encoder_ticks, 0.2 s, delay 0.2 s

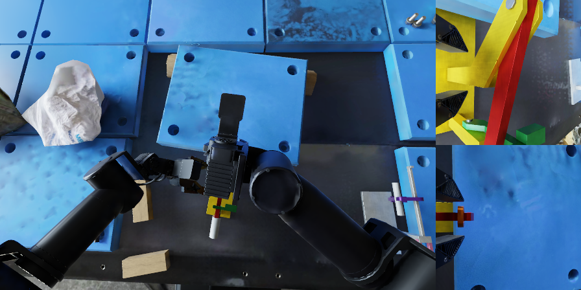R joints -6 -11 49 -108 -74 32 -85, 319 13 166, 42 -7 -91, -14 -99 1, 48. L joints 2 28 -32 -76 -21 -13 -55, 220 50 32, -9 -71 -70, -99 13 0, 54. Camera 161 19 764, 24 4 -97, 4 -100 -4
1975,1924,2609,821,1211,2415,1082,48,2068,2362,1679,1181,1815,1902,1426,54

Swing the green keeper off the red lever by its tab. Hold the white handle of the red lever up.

1955,1737,2614,635,1045,2631,1117,48,2264,2452,1823,987,1985,2033,1419,55
